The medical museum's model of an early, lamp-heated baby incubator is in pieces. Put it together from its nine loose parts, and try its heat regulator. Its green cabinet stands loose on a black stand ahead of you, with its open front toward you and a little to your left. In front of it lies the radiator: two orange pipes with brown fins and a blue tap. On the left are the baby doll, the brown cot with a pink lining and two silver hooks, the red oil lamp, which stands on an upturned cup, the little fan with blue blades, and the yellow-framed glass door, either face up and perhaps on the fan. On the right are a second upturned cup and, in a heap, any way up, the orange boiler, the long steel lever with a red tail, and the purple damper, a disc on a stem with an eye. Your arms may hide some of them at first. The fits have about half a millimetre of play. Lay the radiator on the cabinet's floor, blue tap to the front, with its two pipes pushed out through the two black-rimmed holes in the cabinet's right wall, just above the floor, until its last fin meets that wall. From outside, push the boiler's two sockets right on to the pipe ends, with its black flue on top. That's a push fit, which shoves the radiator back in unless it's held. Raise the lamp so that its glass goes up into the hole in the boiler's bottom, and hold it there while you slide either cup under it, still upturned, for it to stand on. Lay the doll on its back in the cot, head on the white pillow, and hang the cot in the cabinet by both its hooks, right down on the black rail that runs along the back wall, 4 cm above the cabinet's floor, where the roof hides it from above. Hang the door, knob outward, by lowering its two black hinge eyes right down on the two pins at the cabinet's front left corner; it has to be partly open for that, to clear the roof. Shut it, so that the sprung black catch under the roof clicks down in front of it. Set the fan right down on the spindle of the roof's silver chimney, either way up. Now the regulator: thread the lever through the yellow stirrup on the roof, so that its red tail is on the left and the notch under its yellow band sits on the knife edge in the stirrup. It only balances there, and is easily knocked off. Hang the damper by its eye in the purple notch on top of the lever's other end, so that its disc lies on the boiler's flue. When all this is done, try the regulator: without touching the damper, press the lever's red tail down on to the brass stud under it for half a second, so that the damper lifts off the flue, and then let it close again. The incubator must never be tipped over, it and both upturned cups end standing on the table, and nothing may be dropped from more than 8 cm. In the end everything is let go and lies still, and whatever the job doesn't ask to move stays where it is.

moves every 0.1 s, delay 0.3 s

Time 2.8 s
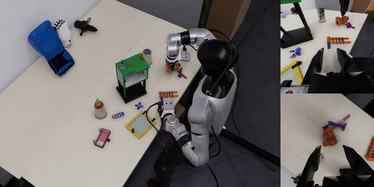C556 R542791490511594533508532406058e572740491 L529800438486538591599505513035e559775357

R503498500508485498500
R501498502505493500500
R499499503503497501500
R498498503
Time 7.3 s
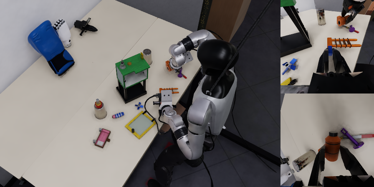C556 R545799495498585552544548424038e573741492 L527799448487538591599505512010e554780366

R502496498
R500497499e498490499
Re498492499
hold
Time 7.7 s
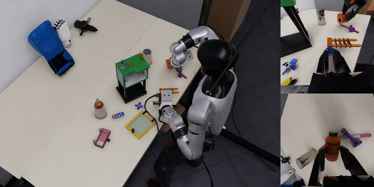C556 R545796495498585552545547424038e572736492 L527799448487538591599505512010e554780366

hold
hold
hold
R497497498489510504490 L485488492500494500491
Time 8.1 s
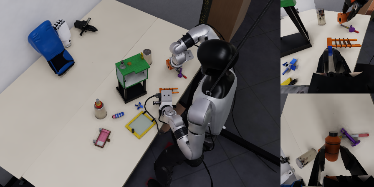C556 R545796495498586551545547424038e572734492 L527799448487538591599505512010e554780366

R494494496479520507490 L469475485500489499491
R489490497472527510490 L457467479500485499491
R487489494470528511490 L455466477499484498491
R487489495470528511490e512489502 L455467476499483498491
R486488494469528511490e510488502 L455468476499483497491
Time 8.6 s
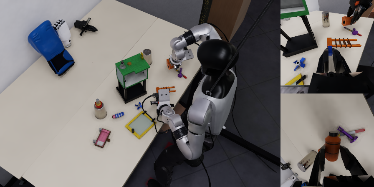C556 R545795494501593538531535412038e575733492 L521793446480537591598505520010e553780367

R487489495470528511490 L455470475499483497491
R489491495469528510490 L455470474499483496491
R488489494469529511490 L461480487499486496491
R486487493468528512490 L467490500499490496491
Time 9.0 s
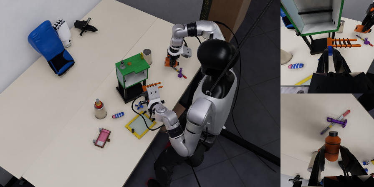C556 R540791493496600502496502400038e579731494 L505780439464536586593504537010e545780371

R485486492467529512490 L474502514498494496491
R484485491467528512490 L478506520498496497491
R485484491467529513490 L481509525498498498491e486494514
R485483490467529513490 L481508526e487493513
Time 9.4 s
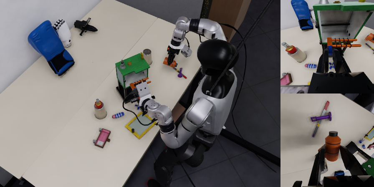C556 R538788492482594471465466413038e582732494 L493771437454536581587502549010e535779379

R484482490467529514490e516506502 L487507525
R483481491467528514490e517505501 L491506522
R486484493467529513490 L494504516
R486484492466529512490 L493502511
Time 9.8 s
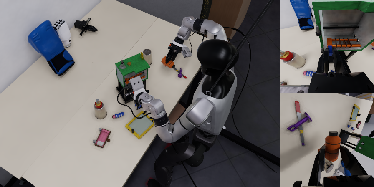C556 R535785490458575449446434447038e586736495 L487773446453538580586501550010e530777384

R485482494467530513490 L495501506
R485481495467530513490 L496500502
R486482496467530513490 L496499500
R486483497467530513490 L496499500
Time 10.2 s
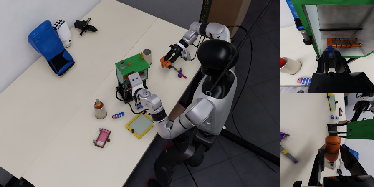C556 R533782488432549445445417494038e593738495 L486775451454539580587500550010e529776388

R487484498468530512490 L496499500
R489485499468530511490 L496499500
R491486499468530511490 L497499500
R492488499467529511490
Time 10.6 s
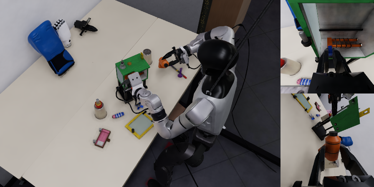C556 R530779485411519459462417542038e599740494 L485775452454539580587500550010e529776388

R492489497467529510490
R492490497467529510490
R493490497468529510490
R494490497468528510490e492532493
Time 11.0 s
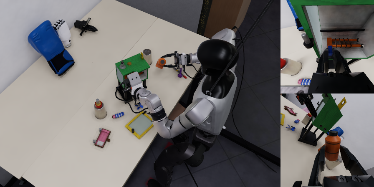C556 R527775484401497488493438578038e600744494 L485775452453539579586501551010e528776388

R495490497468528509490e490535490
R494488498468528510490
R488488494478520508490
R485494492487512504490
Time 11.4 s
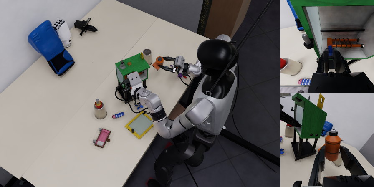C556 R525773482404488525528472592038e597753492 L484775452453539579586501551010e528776388

R486496493494506502490
R489498494496504501490e493517488
R494498498498503501490e500513491
R497496499
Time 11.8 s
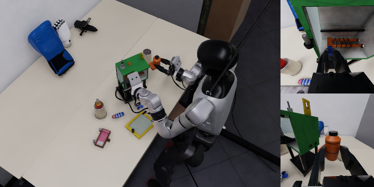C556 R520771479413490548548498587038e590763488 L484775452453539579586501551010e528776388

R499494501
R500496498
R500496498
R500496498
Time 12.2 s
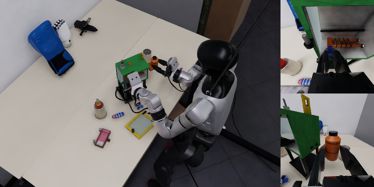C556 R518771479415492551552499586038e589766486 L484775452453539579586501551010e528776388

R501497498
R501498498
hold
hold
